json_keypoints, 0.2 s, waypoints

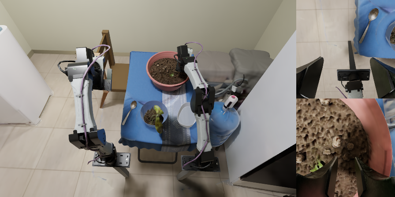R 586 -164 123, 64 -16 -75, -23 -97 1, 31. L 279 291 317, 48 -2 -88, -3 -100 1, 87. Camera -176 32 988, 52 3 -86, 4 -100 0
{"right": {"points": [509.3, -144.8, 213.0, 591.6, -139.6, 122.2, 579.8, -189.0, 122.9]}, "left": {"points": [221.5, 293.4, 422.4, 277.8, 237.6, 317.6, 280.7, 344.5, 316.8]}}

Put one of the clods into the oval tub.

{"right": {"points": [512.0, -145.8, 196.7, 591.4, -140.1, 103.2, 578.9, -190.4, 103.8]}, "left": {"points": [221.4, 293.3, 422.5, 277.6, 237.4, 317.8, 280.5, 344.4, 316.9]}}
